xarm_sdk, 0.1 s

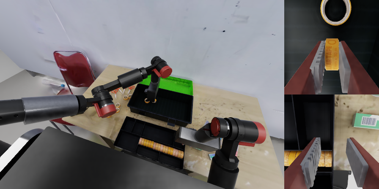R 318 -131 83, 14 0 -99, 0 -100 0, 29. L 551 95 48, 0 0 -100, 100 0 0, 13. Base. Head 18 52. Camera 106 18 660, 59 20 -78, 30 -95 -1
right.set_servo_cartesian([318.5, -130.9, 82.9, 179.8, -8.1, -0.2])
right.set_gripper_position(348)
left.set_servo_cartesian([550.6, 94.5, 48.1, 179.7, 0.1, 89.8])
left.set_gripper_position(152)
base.move(0.0, 0.0, 0.0)
head.move(18.0, 52.0)

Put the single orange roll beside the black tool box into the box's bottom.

right.set_gripper_position(345)
left.set_servo_cartesian([550.5, 94.7, 44.3, 179.7, 0.1, 89.8])
left.set_gripper_position(0)
head.move(18.0, 51.9)
